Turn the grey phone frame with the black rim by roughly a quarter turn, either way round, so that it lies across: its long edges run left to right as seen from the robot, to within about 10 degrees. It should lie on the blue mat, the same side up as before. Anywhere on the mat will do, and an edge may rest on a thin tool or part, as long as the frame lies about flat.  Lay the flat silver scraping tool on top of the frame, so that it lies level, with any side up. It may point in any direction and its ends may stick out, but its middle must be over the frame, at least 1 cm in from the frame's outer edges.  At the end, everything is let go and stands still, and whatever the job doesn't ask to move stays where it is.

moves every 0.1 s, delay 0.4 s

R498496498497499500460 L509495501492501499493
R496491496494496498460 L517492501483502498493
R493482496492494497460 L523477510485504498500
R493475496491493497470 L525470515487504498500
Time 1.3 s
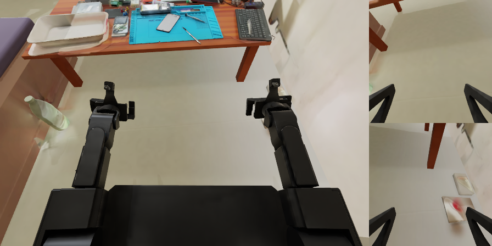C559 R575628353510552585599485497099e581606235 L433631351487554583598517504099e431606235

R494469498492492496487 L526476510485503497500
R494468498492493496500 L529481508483504497500
R492470497491493496500 L529480509483504497500
R491472497491492496500 L527480510484503497500
R493472498491492496500 L527484508483503497500
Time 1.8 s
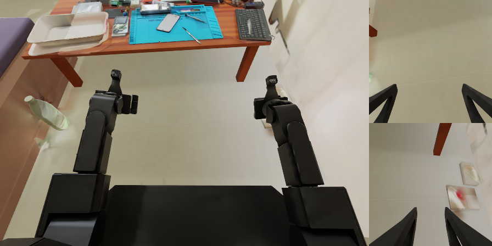C559 R572627348506568573599485506037e583605237 L440628350489578562598517496092e432605244

R495473497491493496500 L528487506481504497500
R494474497491493496500 L527486507481504496500
R493475496490493497500 L501489501477505509500e413385585
R494475496490493496500 L495491499473503508500e451388578
R494475498491492496500e588428546 L503490501474503508500e488403567
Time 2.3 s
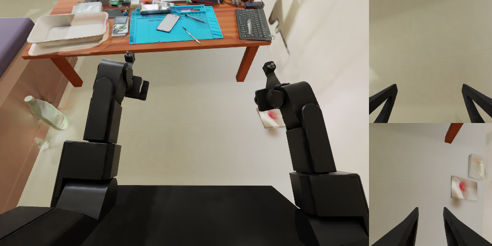C559 R568617345500583556597486521035e588602246 L455619353500594535599505487092e434597264

R507478495492490488500 L513492509488503508500
R505481495493492490500 L521496512498502505500
R491488494493493496500e524451530 L531506501498503500500
R493489493493492495500e519451528 L535505501498504500500e526487518
R500485494492494496500 L532502505498503500500e526482519
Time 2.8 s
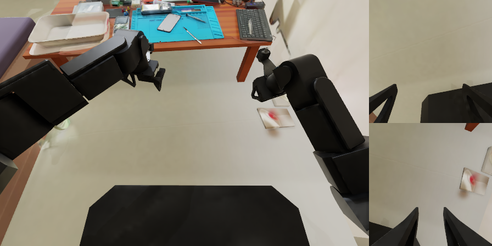C559 R563607342495593536594492534035e606586261 L466611355502600502597499478092e413559295

R504485497495495495500 L524495511501503503500
R499487496494495496500 L531494511501502500500
R497490493492495497500e505458520 L531499506500503500500
R502488497494495496500 L528499507e528483514
R506492499498497496500 L517497506e518478513
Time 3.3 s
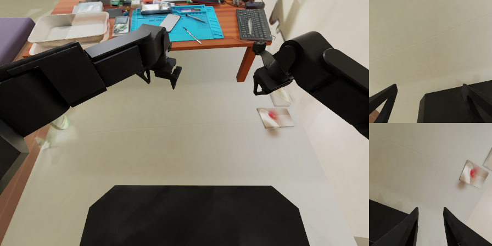C559 R559600339496598520589495545035e619560277 L480611357500600499596499472092e424551305

R504497497497498497500e502479507 L509495508501501503500
R503498495496498498500e502476508 L511498506
R506492501498498497500 L515501503499501501500
R506494501498499498500 L515499502e515485507
R505500498497500498500 L509498504e512482507
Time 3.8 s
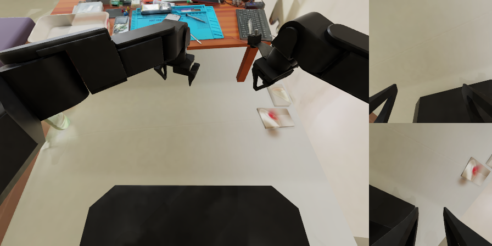C559 R556595337496600509586499552035e620545285 L493610359501600500595499468092e436546310

R504500499e500479506 L502495507502501502500
R503497501499499498500e500475507 L506497505
R508495502499499496500 L508500502
R507499499498500498500 L509500502e513488505
R506502499e501483503 L506499502e510485505
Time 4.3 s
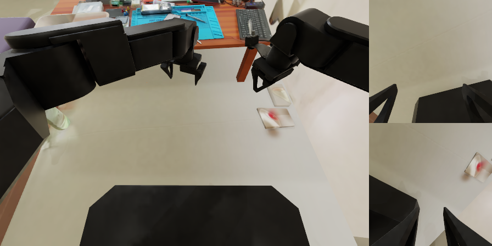C559 R555593335497600502584502554035e620539288 L499610360500600499594500466092e442541313

R505501500e501484502 L500496504
R510499503501500497500 L499497504
R507501501
R508502501
R507502501
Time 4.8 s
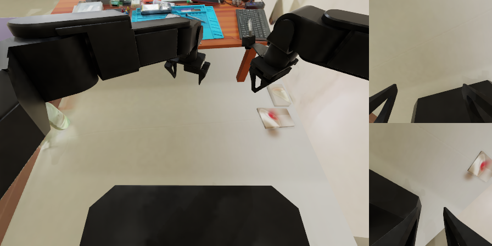C559 R554592334498600499583503556035e619532291 L502610361500600499594499465092e445538314

R507502500
R507502500
R507502500
R507502500
R507502500
R506502501
R503501501
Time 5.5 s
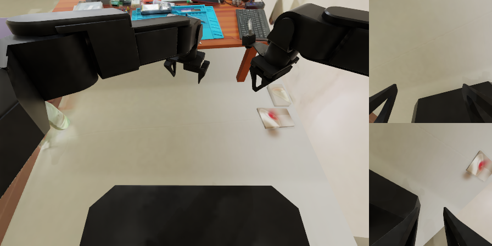C559 R554591335498600499583502556035e618530291 L501610361500600500594500466092e445537314

hold
B505501500
B510502500
B515503500
B518504500
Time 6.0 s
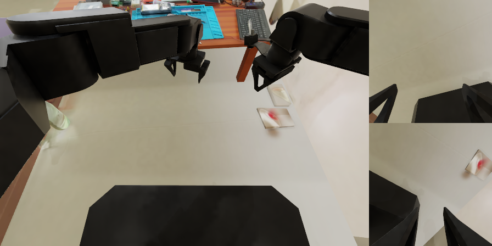C559 R555591335499600499583501555035e619529291 L502609361500600500594500466092e446537315

B520504500
B520505500
B520505500
B520505500
B520505500
B520505500
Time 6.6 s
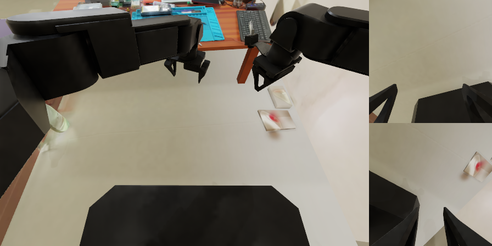C559 R556591335499600499584501555035e619529291 L502609361500600500594500466092e446537314

B520505500
B520505500
B520505500
B520505500
B520505500
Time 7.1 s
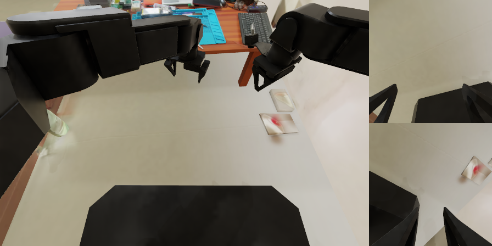C559 R556591335499600499584501555035e619529291 L502609361500600500594500466092e446537314

B520505500
B519505500
B519505500
B519505500
B520505500
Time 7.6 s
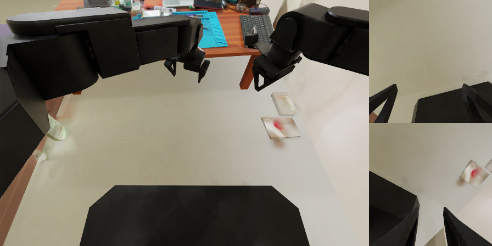C559 R556591335499600499584501555035e619529291 L502609361500600500594500466092e446537314

B520505500
B520505500
B520504500
B520504500
B520505500
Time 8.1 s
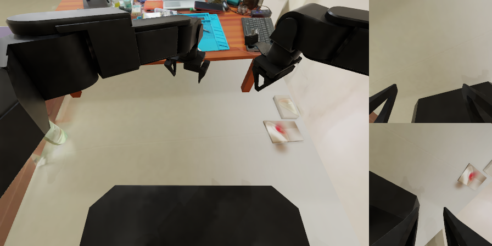C559 R556591335499600499584501555035e619529291 L502609361500600500594500466092e446537314

B520505500
B520505500
B520505500
B520505500
B520505500
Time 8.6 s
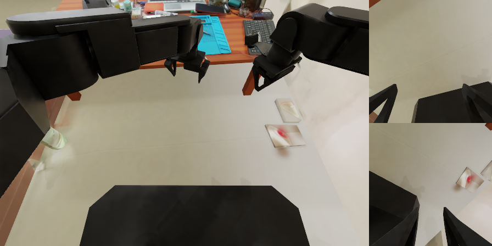C559 R556591335499600499584501555035e619529291 L502609361500600500594500466092e446537314

B520505500
B520505500
B519505500
B519505500
B519505500
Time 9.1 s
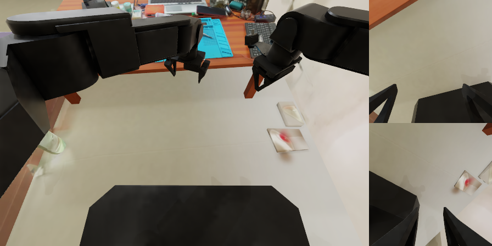C559 R556591335499600499584501555035e619529291 L502609361500600500594500466092e446537314

B520505500
B520505500
B520505500
B520505500
B520505500
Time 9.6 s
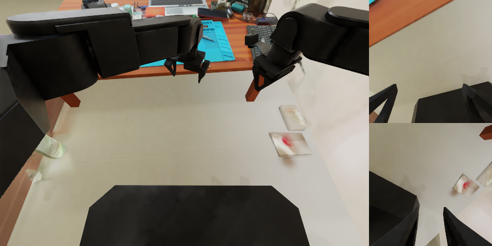C559 R556591335499600499584501555035e619529291 L502609361500600500594500466092e446537314

B520505500
B520505500
B520505500
B520505500
B520505500
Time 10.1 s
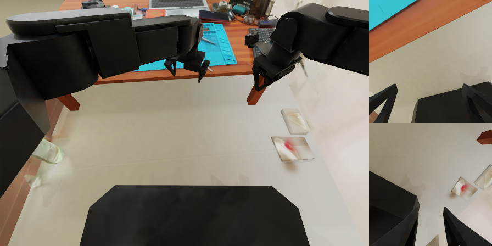C559 R556591335499600499584501555035e619529291 L502609361500600500594500466092e446537314

B520505500
B520505500
B519505500
B519505500
B519505500
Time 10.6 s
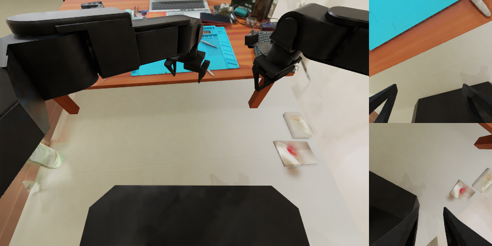C559 R556591335499600499584501555035e619529291 L502609361500600500594500466092e446537314

B520504500
B520504500
B520505500
B520505500
B520505500
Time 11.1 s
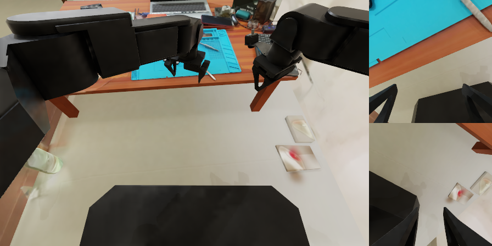C559 R556591335499600499584501555035e619529291 L502609361500600500594500466092e446537314

B520505500
B520505500
B520505500
B520505500
B520505500
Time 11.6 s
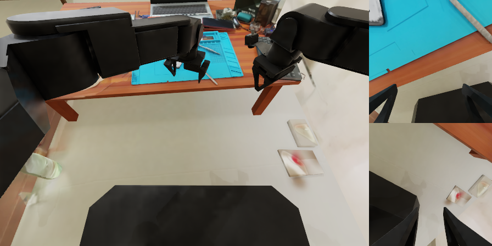C559 R556591335499600499584501555035e619529291 L502609361500600500594500466092e446537314

B520505500
B519505500
B519505500
B519505500
B520505500
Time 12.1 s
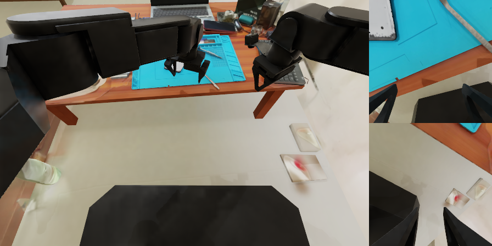C559 R556591335499600499584501555035e619529291 L502609361500600500594500466092e446537314

B520505500
B520505500
B520505500
B520505500
B520505500
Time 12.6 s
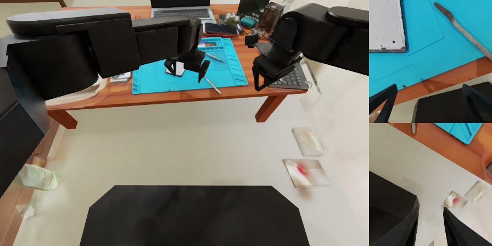C559 R556591335499600499584501555035e619529291 L502609361500600500594500466092e446537314

B520505500
B520505500
B520505500
B520505500
B520505500
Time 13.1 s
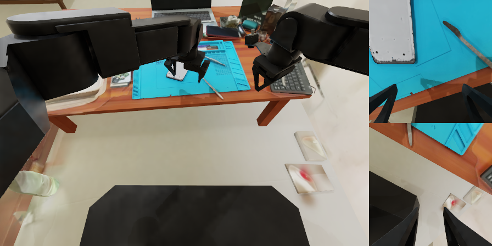C559 R556591335499600499584501555035e619529291 L502609361500600500594500466092e446537314

B520505500
B519505500
B519505500
B519505500
B520505500
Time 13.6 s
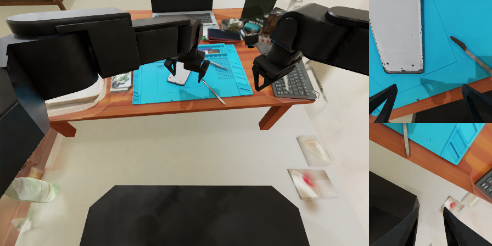C559 R556591335499600499584501555035e619529291 L502609361500600500594500466092e446537314

B520504500
B520504500
B520505500
B520505500
B520505500
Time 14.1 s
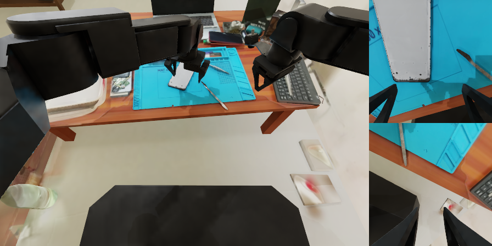C559 R556591335499600499584501555035e619529291 L502609361500600500594500466092e446537314

B520505500
B520505500
B520505500
B520505500
B515504500
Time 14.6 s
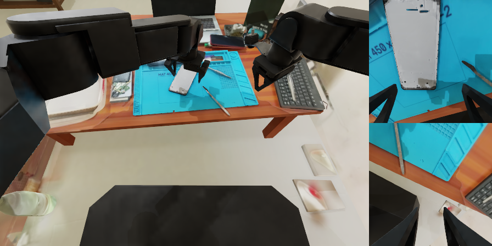C559 R556591335499600499584501555035e619529291 L502609361500600500594500466092e446537314

B510503500
B505502500
hold
hold
hold
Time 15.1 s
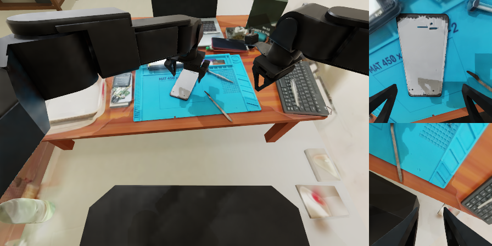C559 R556591335499600499584501555035e619529290 L502609361500600500594500466092e446537314

L500503501
L499506502
L499508502
L501510500499501500500
L502511499e508497501
L502510499e508496502
L498509500
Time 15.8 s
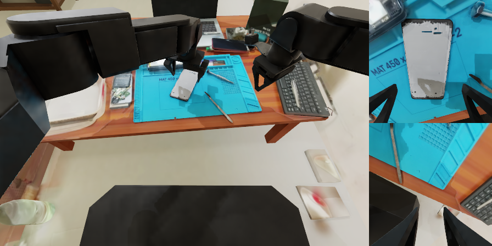C559 R556591335499600499584501555035e619529291 L501610363500600501594500467092e446537314

L500504504
L501505503
L501507502
L501510501
L501511499
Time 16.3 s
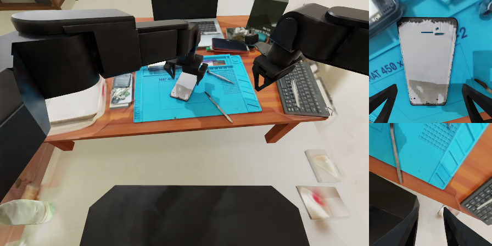C559 R556591335499600499584501555035e619529291 L501614363500600499594499466092e447537315

L501511498e508500501
L501513496e508501500
L501511495
L503507499
L503508498
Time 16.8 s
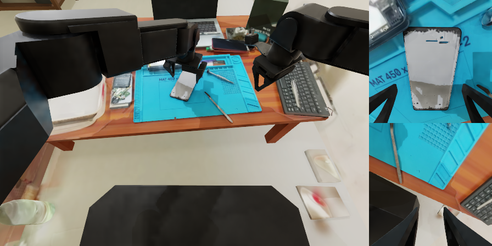C559 R556591335499600499584501555035e619529291 L500615365501600501594500466092e449537315

L503510497
L502510496
L502510495
L502512494
L502512493
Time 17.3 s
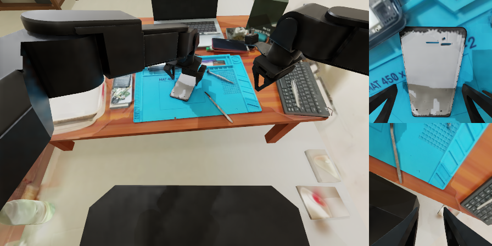C559 R556591335499600499584501555035e619529291 L500618365500600501594500466092e450537315

L503511492
L503510492
L503510492
L503510493
L503510493
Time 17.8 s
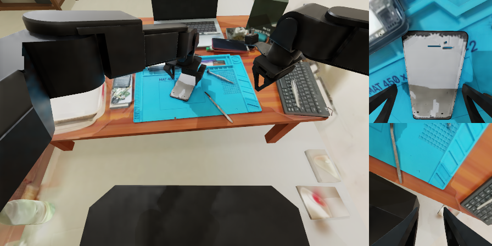C559 R556591335499600499584501555035e619529291 L500618366500600502594500466092e451537315

L502508494
L501506495
L501506496
L501506496
L501506496
L501506496
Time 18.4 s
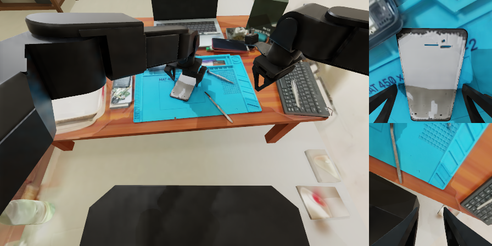C559 R556591335499600499584501555035e619529291 L500619365500600501594500466092e451538315

L501506496
L501505496
L500503498
L500502498
L500500500
hold
L500499500
L500498500
hold
L500498500500500500471
